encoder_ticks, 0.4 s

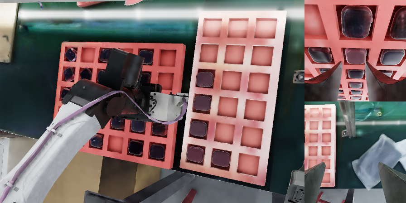R joints -17 58 74 -52 -14 -9, 269 -252 307, 82 -1 -57, -2 -100 -2, 87. L joints -13 105 69 -53 0 76, 321 168 46, 3 0 -100, -100 -2 -3, 37. Camera 319 -169 723, 1 40 -92, 12 -91 -40
1852,2706,2886,1456,1891,1950,87,1902,3243,2838,1448,2046,2914,37

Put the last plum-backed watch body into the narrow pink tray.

1852,2706,2886,1456,1891,1950,87,1902,3250,2840,1448,2049,2909,36
